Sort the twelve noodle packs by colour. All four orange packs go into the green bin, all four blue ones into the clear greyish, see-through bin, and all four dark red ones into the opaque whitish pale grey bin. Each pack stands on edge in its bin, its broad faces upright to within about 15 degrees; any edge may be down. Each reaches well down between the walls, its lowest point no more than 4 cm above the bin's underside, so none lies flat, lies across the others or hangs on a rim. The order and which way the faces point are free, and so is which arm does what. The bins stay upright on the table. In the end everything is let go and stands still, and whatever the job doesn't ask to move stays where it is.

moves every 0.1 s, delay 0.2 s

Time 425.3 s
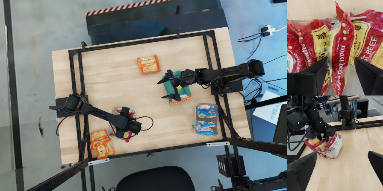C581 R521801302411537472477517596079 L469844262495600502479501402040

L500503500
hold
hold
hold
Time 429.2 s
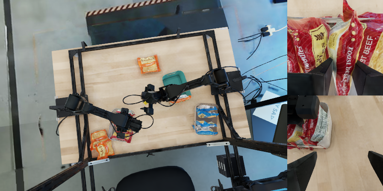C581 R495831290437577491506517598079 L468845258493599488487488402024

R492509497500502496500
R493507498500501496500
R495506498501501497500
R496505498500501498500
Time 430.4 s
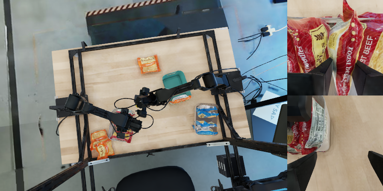C581 R489839287446584494513515598079 L468845258493599488487488402024

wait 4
R495503500500501499500
R492505500
R492506499500502499500
R495503499
R495501500
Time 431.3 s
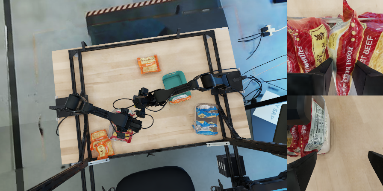C581 R487840287446584495514515598079 L468845258493599488487488402024

R495502499
R495503499500501500500
R496503500
R496502499
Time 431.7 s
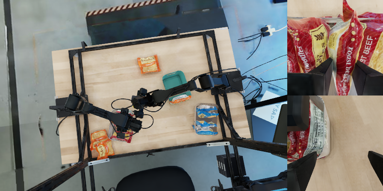C581 R485841287446584496515515598079 L468845258493599488487488402024

R496503500500501500500
R497502500
hold
hold
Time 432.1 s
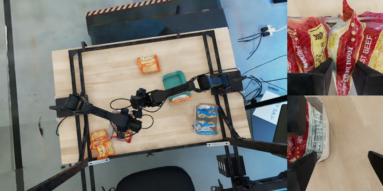C581 R483842287446584497517514598079 L468845257492599488486487402024

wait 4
R499503500
R498505499
R498504499
R498504500
R498503501
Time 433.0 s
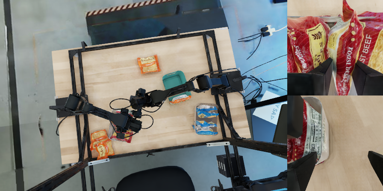C581 R482843287446584497517514597079 L468845257492599488486487402024

R498504500
R498504500
R499505501
R499504501
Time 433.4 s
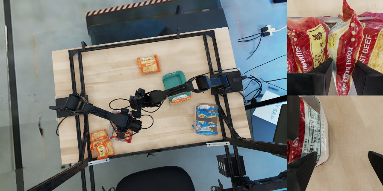C581 R481844287446584497517514597079 L468845257492599488486487402024

R499502501
R500502501
hold
hold
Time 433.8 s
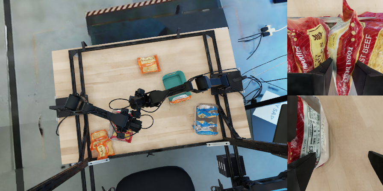C581 R481845287446584497517515597079 L468845257492599488486487402024

hold
R501501501
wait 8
R500500501 L499500499497499500490
R500500502 L500500497495499500490
R500500504 L500501496493499501490
R500500503 L500502496493499501490
R500500504 L500502496495499501490
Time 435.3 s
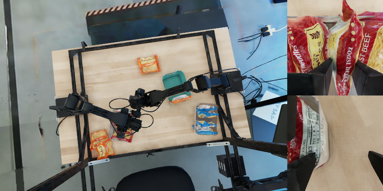C581 R481846288446584497517515597080 L468845257493598484487483402024

R500500504 L499502495496499501490
R500501503 L498501497
L498501496498500501490
L499502495497500501490
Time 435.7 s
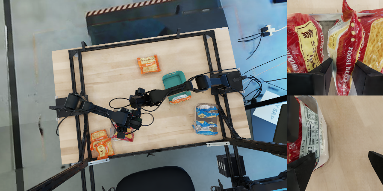C581 R481846288446584496517515597080 L468845255492597477489477403024

L499501496
L499501498
hold
hold
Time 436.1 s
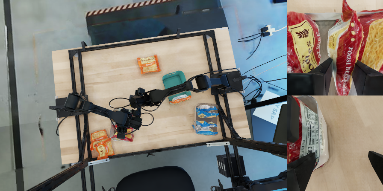C581 R481846288446584496517515597080 L468846254492596475490474404024

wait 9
L499501499499500500490
L498501497497499501490
L498501496496498501490
L498501496496498501490
L498501495495499500490
L498501495495499501490
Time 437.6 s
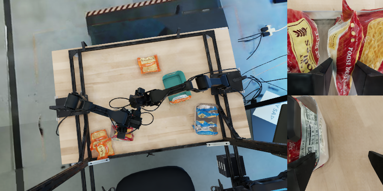C581 R481846288446584496517515597080 L468846254492596472491471405024

L497502496497499501490
L497502498
L497502498
L497501498
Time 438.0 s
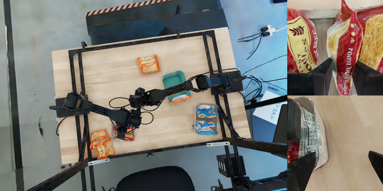C581 R481846288446584496517515597080 L468846253494595468492468406024

L497502499
L497501499
L497501498
L497501498
L498502498
L497501499
L498501498
L497501498
L498501499
L496501499500498501490
L493501499500497501490
L493501499500497502490
L494501499500497501490
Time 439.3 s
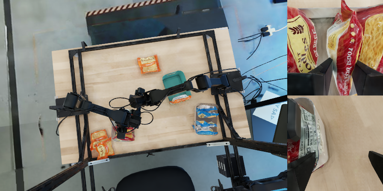C581 R481846288446584496517516597080 L468846253495595468493468405024

L494500499501497500490
L495501499
L496500499501498501490
L495500500502498501490
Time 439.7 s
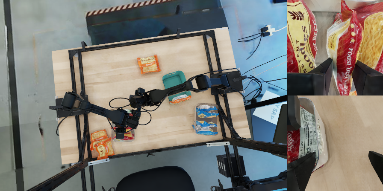C581 R481846288446584496517515597080 L465846252495595469498469405024

L496500500
L495501501501498500490
L495501501502497500490
L496500501502498500490
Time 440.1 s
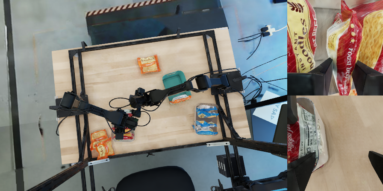C581 R481846288446584496516515597080 L464846252495595471501471404024

L497501501
L498501501
hold
hold
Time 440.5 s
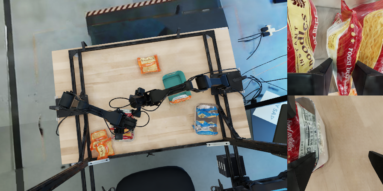C581 R481846288446584496517515597080 L463846252497596472503472404024

L497501501500499501490
L496501501500498500490
L496500501
L495500501501498501490
L494501501
L495501500501498500490
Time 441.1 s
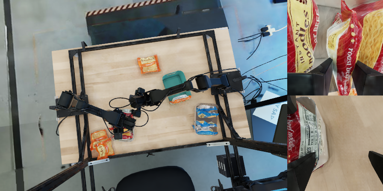C581 R481845288446584496517515597080 L462846253498596472504472404024

L495500501
L495500501501498501490
L496500501
L496502500
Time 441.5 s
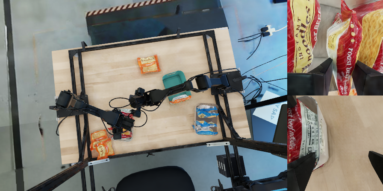C581 R481845288445584496517515597080 L461846253499596473507474404024

L497501500
L497501500
L498501500
L497501500
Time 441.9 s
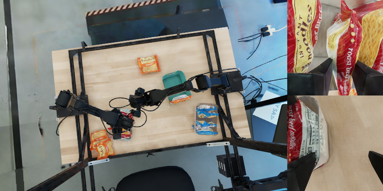C581 R481845288445584496517515597080 L460846253499597474507474404024

hold
L498501499
hold
L498501499
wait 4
L498501499502501500490
L497501499504501501490
L498501499505502501490
L498501499506502501490
L499501499506502501490
L500501499506502501490
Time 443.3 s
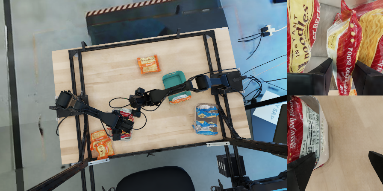C581 R481845288445584496516515597080 L460846253498598479505479402024

L499501500506502501490
L500500500506502500490
L500501500504501500514
L500501500502500500505
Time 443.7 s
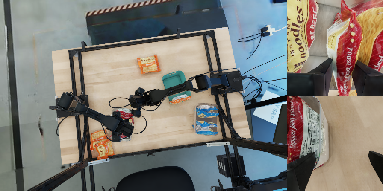C581 R481845288445584496517515597080 L460845252496599486502486401024

L499502501
hold
hold
hold
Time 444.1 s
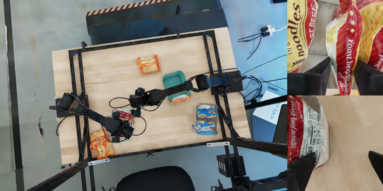C581 R481845288445584496517515597080 L459846252495599489502489401030

hold
L500500501500500500505
L501499500500500500505
hold
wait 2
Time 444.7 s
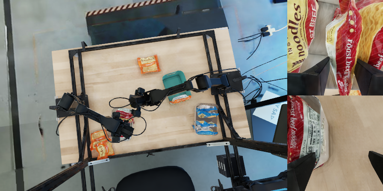C581 R481845288445584496517515597080 L459846252495599489502489401033

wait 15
R500496499 L500494501
R500492498 L500488501
R499493498 L500488501501501500500
R501490498 L500489500
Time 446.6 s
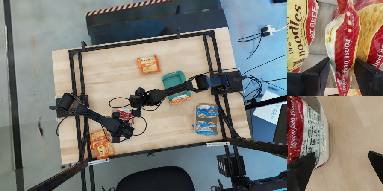C581 R481845289446584497517515597080 L459844252495599489502489401034

R503487498 L500487501502501499500
R503486497 L501488501
R505487499 L501490501
R508488500 L501490501501501500500
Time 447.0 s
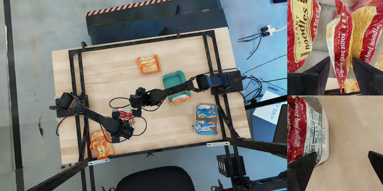C581 R482843288447585497517514598080 L459840252495599491501491400034

R510486500 L501490502
R509486500 L501491502
R509488502 L502492503501502500500
R510488501 L502491504
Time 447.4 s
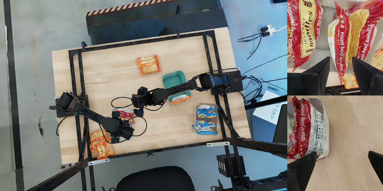C581 R486838289447585497517514598080 L460836253495600492500492400034

R511488502 L503491505502502500500
R511488502 L503492505502502500500
R511489501 L503492505502503500500
R509489501 L502492504
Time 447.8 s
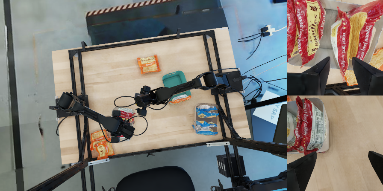C581 R490835290447585497517514598080 L461832254495600494498494400034

R510489502 L503493505502502500506
R511489502 L503493505502502500507
R512489502 L503492505502502500500
R512490501 L503492505501502500500
